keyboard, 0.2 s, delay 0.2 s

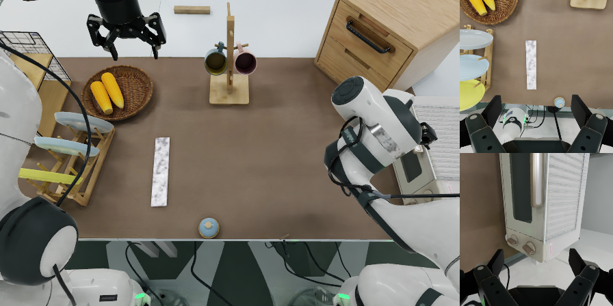R 485 686 383, 71 70 -2, 70 -71 -1, 87. L -209 487 517, -1 100 0, 100 1 6, 88. Camera 949, 1 88 48, 100 -1 0

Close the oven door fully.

-
